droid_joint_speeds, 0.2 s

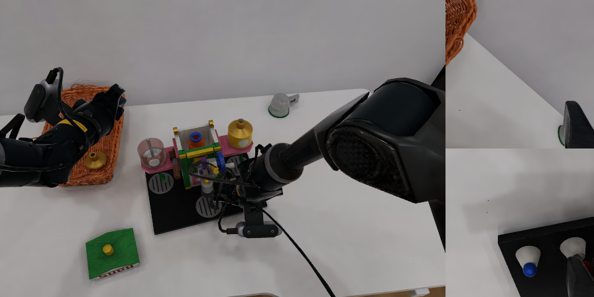R joints 38 132 -64 -61 15 -84, 349 -92 42, 34 0 -94, 1 100 1, 8. L joints -19 108 -48 -8 -35 -50, 470 154 254, 88 -24 -42, 17 -66 73, 17. Camera 8 -5 695, 60 -7 -80, -11 -99 0

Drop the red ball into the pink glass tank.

[0.02, -0.28, 0.02, 0.66, 0.16, -0.66, 0.95, 0.00, 0.00, 0.00, 0.00, 0.00, 0.00, 0.83]
